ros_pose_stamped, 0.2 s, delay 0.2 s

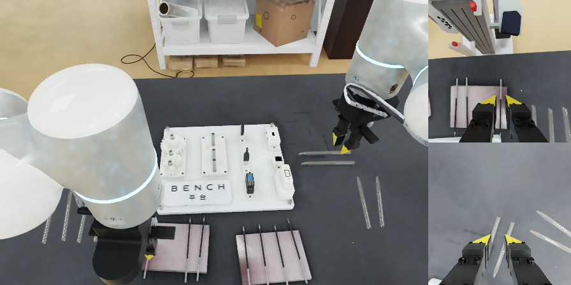R 645 -280 44, -1 -1 -100, -95 -32 1, 22. L 393 156 54, 0 -1 -100, 6 100 -1, 14. Camera 182 24 592, 66 0 -75, -1 -100 -1
right_pose: {position: {x: 0.6451, y: -0.2798, z: 0.0435}, orientation: {x: 0.811, y: -0.585, z: 0.000, w: 0.005}}
right_gripper: {position: 0.0218}
left_pose: {position: {x: 0.3934, y: 0.1555, z: 0.0541}, orientation: {x: -0.032, y: -0.999, z: 0.004, w: 0.001}}
left_gripper: {position: 0.0139}

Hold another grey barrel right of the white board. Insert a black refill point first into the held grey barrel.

right_pose: {position: {x: 0.6142, y: -0.2830, z: 0.0589}, orientation: {x: 0.977, y: -0.215, z: -0.001, w: 0.001}}
right_gripper: {position: 0.0233}
left_pose: {position: {x: 0.3936, y: 0.1555, z: 0.0540}, orientation: {x: -0.032, y: -0.999, z: 0.004, w: 0.001}}
left_gripper: {position: 0.0143}
